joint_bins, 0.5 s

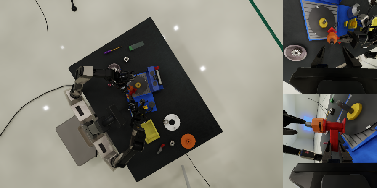R joints 43 112 -57 -46 23 35, 336 77 89, 23 93 -28, 28 -33 -90, 22. L joints -35 90 -101 54 0 -13, 353 141 191, 21 -36 -91, -29 -91 29, 58. Camera 382 -31 1459, 3 5 -100, 85 -52 0

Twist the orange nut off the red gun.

128 128 128 128 128 128 0 131 132 148 103 125 128 146
